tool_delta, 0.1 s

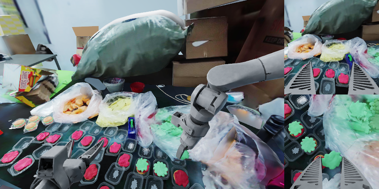R 199 535 317, -1 100 8, 77 -5 64, 62. L -233 436 303, 1 34 94, 100 0 -1, 119. Base. Camera 659, 0 54 84, 100 0 0

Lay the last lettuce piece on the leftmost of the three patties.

R481479510503499493496 L500500500500500500499 B500500500
